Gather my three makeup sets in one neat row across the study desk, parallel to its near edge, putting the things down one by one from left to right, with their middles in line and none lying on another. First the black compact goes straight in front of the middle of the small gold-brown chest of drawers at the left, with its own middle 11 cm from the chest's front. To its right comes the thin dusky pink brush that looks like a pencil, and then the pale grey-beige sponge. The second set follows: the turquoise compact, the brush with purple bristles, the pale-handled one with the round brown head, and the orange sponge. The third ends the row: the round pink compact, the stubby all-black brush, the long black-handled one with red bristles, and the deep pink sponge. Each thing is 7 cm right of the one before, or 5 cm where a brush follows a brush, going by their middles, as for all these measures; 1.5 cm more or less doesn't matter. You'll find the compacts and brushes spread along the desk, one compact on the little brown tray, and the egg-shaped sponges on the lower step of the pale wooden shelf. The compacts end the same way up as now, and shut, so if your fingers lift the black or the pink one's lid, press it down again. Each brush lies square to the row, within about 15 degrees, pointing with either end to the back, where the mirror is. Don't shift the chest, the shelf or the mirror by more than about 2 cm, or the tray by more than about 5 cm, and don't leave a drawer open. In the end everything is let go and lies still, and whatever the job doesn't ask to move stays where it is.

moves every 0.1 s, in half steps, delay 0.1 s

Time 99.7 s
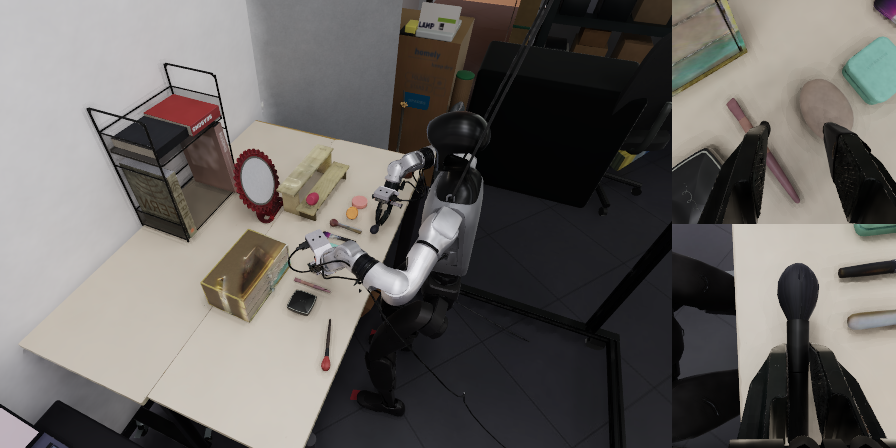C546 R531732479466575443414499551013e586696525 L482731431472581551588500548035e531684382

R490488539500532502490 L510506425485526493500
R487490540500532502490 L513506419483528493500
R490492539500530502490 L511506421483524495500
R489492541502530502490 L513506421483526495500
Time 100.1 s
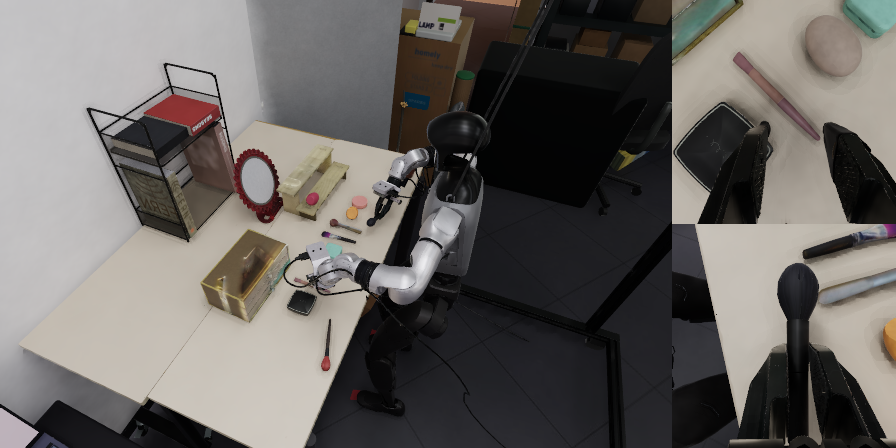C546 R530732485456575450425500566013e590696525 L485731419483586548594500533035e534678379

R491494543502534502490 L512506415481526495500
R490494539502530502490 L509506418480524497500
R490494539500532502490 L512506415480524497500
R489494541500532502490 L515506409480526497500
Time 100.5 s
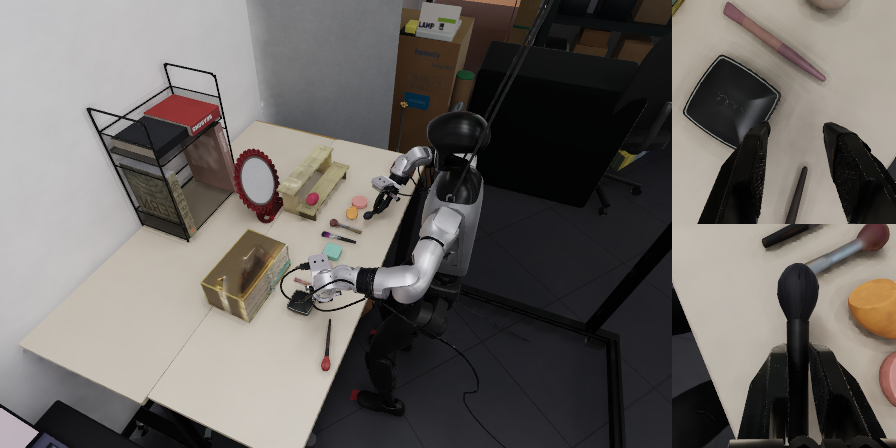C546 R528731492447575460438499579013e593697524 L486732407493590542598500518035e535676378

R492496537500530502490 L512506413480522497500
R492496539500532502490 L514508413480524499500
R493498541500534502490 L517510410478526498500
R494498539500532500490 L515508417480524499500
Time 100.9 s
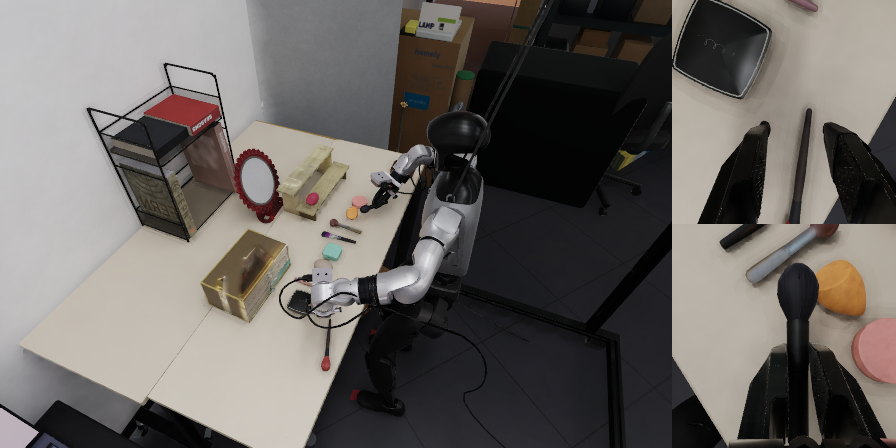C546 R527731499440575471454498589013e595700522 L488733394499594534600501502035e535676378

R495500546500534500490 L515514421484516497500
R494502552500540500490e503512492 L514516425488510498500
R492504560500546500490e504514490 L513514447492506499500
R494504560498548500490 L510506465492500499500
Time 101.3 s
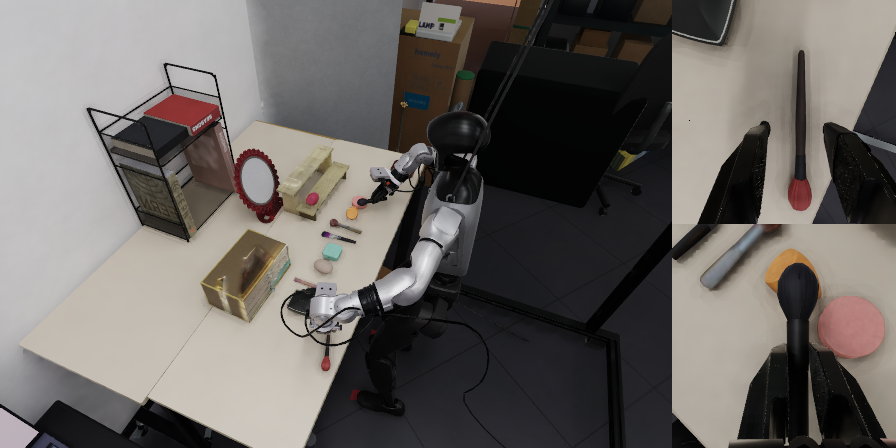C546 R526732507435575485474497597013e596703520 L489735383502596527600501490035e534679379

R495506558498548500490 L507502483
R496506560498548500490 L507502485
R496508560500548498490e490516488 L506502487
R496508560500548500490e489510492 L506502487
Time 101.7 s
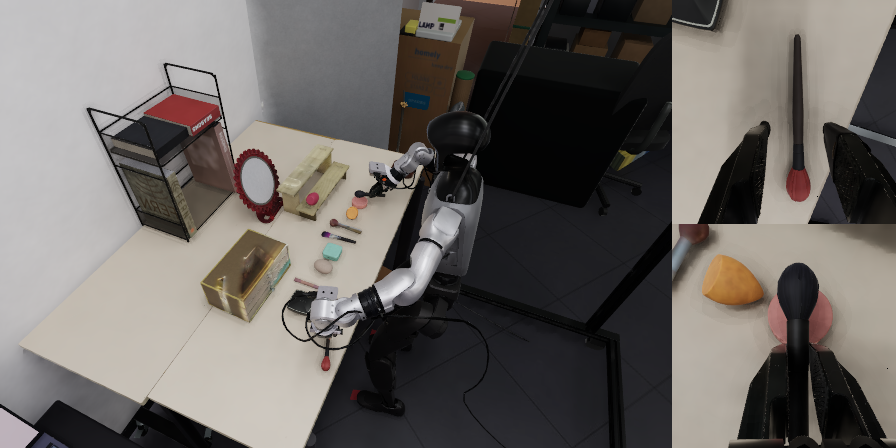C546 R525733517433575503503498600013e594708516 L490735381502597526599501489035e534680379

R495510556498546500490 L506502489
R491512553498546502490 L503500492
R494508538498530500490
R497512530500520500490e505492507
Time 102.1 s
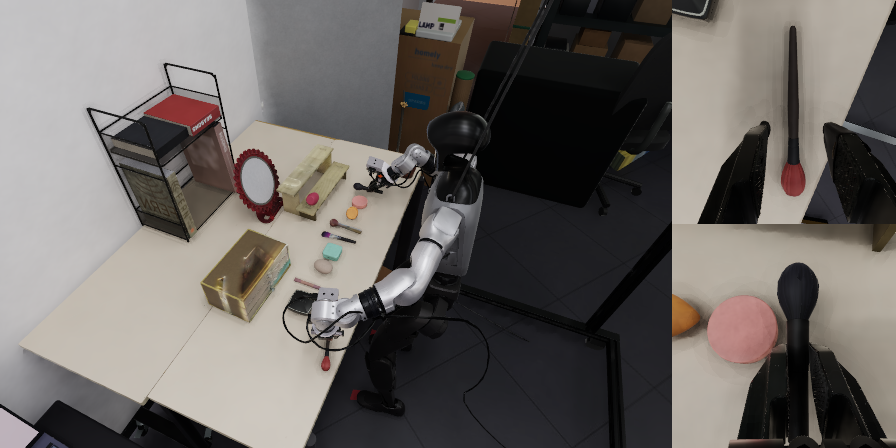C546 R525735527437575521529498596013e592710514 L491735379503597524600500490035e534679379

R497514528500514500490e512486514
R496520524498512502490
R495520517498510502490
R497518516500508500490 Le495490503
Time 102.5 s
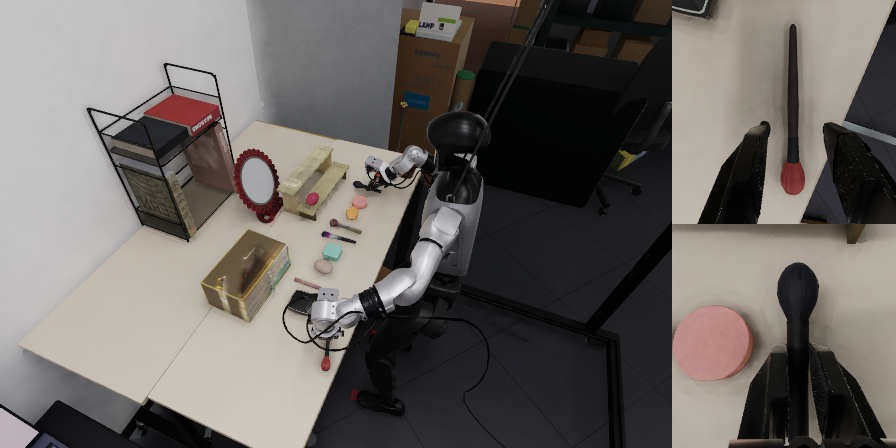C546 R525737531439575527538498593013e593709515 L491735379503597524600500490035e534679379

R498516510 Le493490503
R499518504
R500518502 L504506501
R500518502
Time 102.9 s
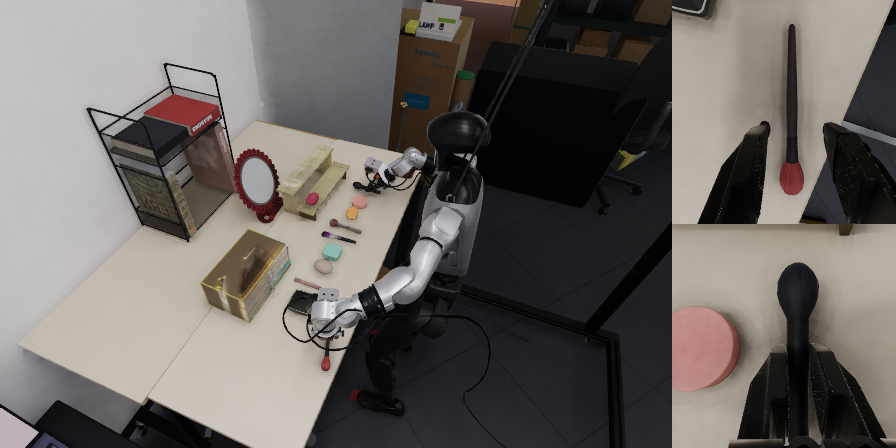C546 R525740533440575528540498592013e593709515 L491735379503597524600499491035e533678379

R498514500 L498498502
R498508500
hold
hold
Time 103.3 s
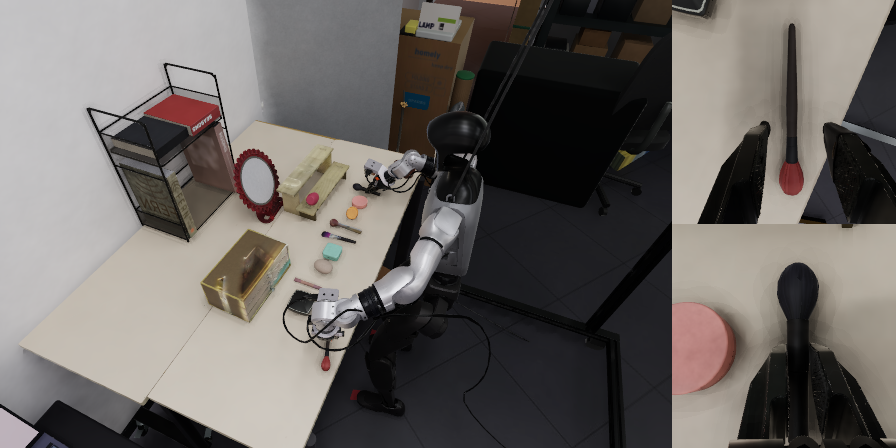C546 R524742533440575528540498591013e594710515 L491735379503597524600499491035e533678379

hold
hold
R502502500500498500516
R502502500500498500516
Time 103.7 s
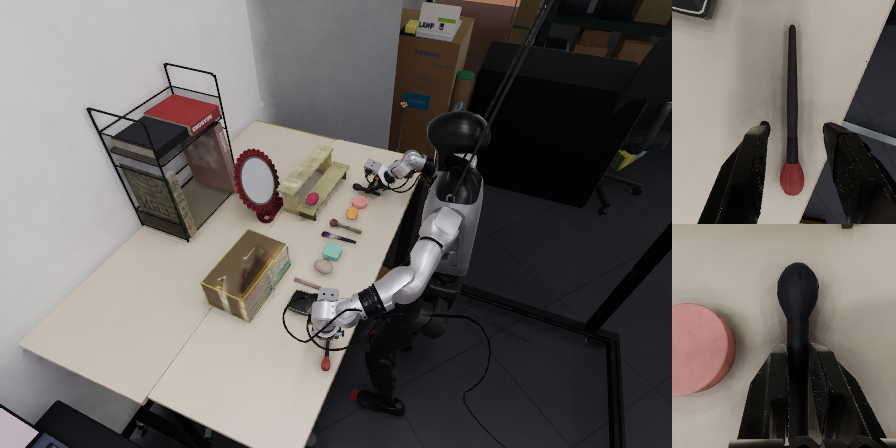C546 R524742533440575528540498591014e594710514 L491735379503597524600500491035e533678379

R502500500500500500513
hold
hold
hold
